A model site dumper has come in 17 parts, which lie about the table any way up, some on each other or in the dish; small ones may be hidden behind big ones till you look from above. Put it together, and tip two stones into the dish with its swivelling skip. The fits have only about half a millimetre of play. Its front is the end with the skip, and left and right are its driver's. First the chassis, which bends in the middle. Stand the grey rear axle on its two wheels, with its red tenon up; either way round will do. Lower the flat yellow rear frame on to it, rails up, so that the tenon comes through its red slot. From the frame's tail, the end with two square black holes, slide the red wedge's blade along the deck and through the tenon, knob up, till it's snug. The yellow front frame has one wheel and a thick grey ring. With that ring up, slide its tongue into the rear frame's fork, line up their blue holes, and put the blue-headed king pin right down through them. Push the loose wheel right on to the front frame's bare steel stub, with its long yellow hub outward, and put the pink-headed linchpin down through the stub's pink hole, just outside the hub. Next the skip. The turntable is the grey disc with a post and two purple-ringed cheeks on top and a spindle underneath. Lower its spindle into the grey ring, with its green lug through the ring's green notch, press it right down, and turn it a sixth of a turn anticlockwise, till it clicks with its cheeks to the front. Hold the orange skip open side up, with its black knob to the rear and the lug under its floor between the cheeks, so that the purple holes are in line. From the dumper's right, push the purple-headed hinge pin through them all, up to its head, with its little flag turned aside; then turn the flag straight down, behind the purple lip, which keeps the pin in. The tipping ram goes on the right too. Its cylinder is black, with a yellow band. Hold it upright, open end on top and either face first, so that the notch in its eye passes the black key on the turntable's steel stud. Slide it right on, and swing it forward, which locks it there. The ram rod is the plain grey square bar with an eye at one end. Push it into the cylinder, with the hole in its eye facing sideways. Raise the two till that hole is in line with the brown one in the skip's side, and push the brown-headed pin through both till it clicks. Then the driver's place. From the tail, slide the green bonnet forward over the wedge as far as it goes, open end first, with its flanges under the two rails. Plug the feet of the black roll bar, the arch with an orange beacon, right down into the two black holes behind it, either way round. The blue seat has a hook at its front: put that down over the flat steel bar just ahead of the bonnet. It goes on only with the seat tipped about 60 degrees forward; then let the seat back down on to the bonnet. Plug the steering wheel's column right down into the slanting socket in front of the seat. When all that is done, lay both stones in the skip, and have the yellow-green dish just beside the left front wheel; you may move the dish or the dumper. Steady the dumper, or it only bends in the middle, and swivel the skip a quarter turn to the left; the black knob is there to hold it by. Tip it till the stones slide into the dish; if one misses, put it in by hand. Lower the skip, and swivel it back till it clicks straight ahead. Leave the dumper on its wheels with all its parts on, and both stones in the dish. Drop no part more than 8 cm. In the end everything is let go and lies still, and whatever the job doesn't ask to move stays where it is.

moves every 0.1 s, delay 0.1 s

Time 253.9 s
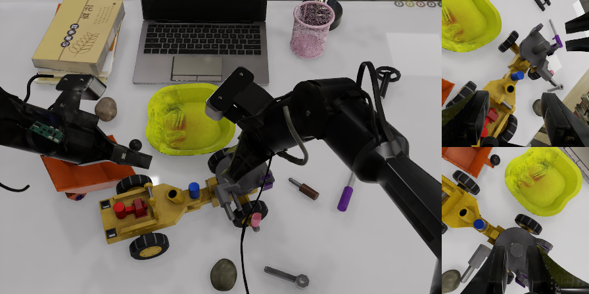C555 R505640347459585533556495582016 L468638340567571520568452444049

R468495504503485498500 L487479473505497503500
R465493504504484498500 L486480472505497503500
R463492501504483498500 L486480470506496503500
R462492500504482498500 L485483467506496503500
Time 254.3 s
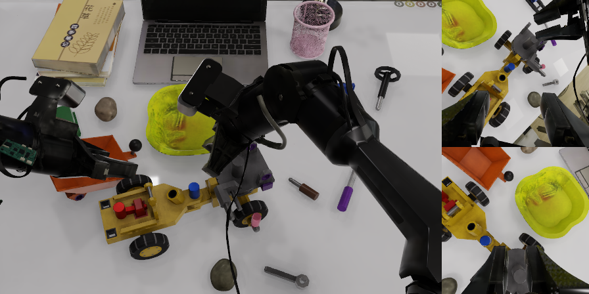C555 R496638350456585530543491590015 L465629331565571527570458442049

R464493499504483498500 L485486468505496503500
R463497498505483498500 L484488469506495503500
R461500497505482498500 L484491468506495503500
R463502496505483498500 L485494471505494503500
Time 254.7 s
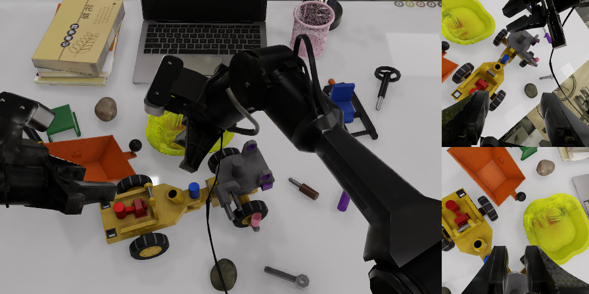C555 R485636351453584526526485595015 L461622319562570535572466440049

R463509495505482499500 L485497473505494503500
R461515493506482500500 L485500476505494503500
R463516493506483500500 L486503480504495503500
R460517492506484501500 L489505488502495502500
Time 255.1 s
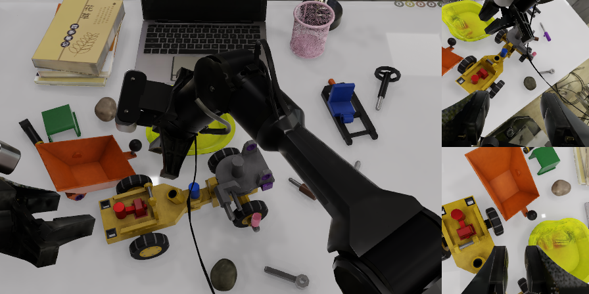C555 R474641350452585521507480598015 L457617307559568544575473440049

R459517492507484502500 L491506494501495502500
R461515492507485503500 L492507499500495501500
R461515490507484503500 L494508504499496501500
R464513490506485503500 L496508508498497501500
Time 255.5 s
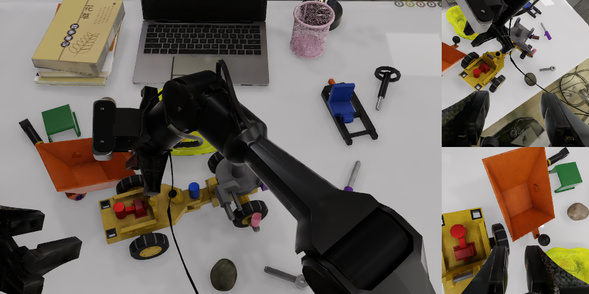C555 R463650348450585517490475596015 L455617301558566548577476440049

R467511490506487503500 L496508511498497501500
R476503492504491504500 L496509512498497501500
R479500492504493504500 L497508513498496501500
R480497493503494504500 L497508512498497501500
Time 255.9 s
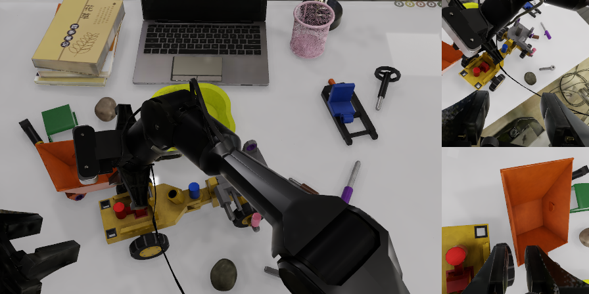C555 R455657346448584514477471593015 L455617300557566548577477440049

R481497493503494504500 L497507512498497500500
R482496492503494504500 L498505509
R484495492503495504500 L499503507
R486493494503496504500 L501501504
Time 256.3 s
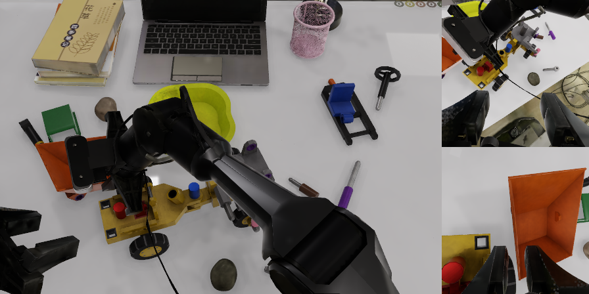C555 R452660345447584512472469591015 L454618302556567549579476443049

R487492494502496504500
R487492494502496504500
R486493493502496504500
R488491493502497504500
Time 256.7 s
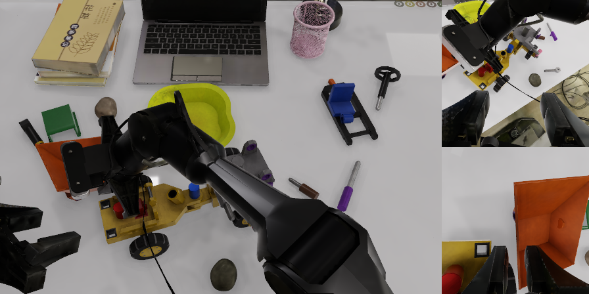C555 R450662344447584512469468589015 L454619303556567549579476444049

R490489494502498504500
R492487496501499504500
R493488496501500504500
R493488496501500504500
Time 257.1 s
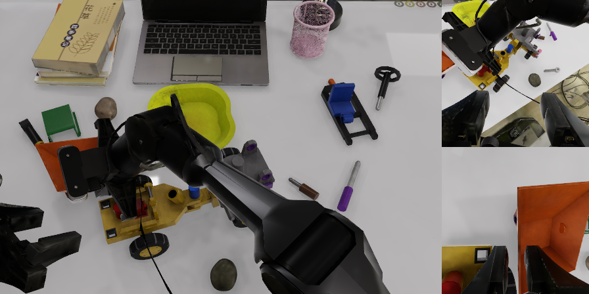C555 R449662344446583512468467588015 L454619303556567548579476443049

R493488496500500504500
R495489495
R497490497
R499492498
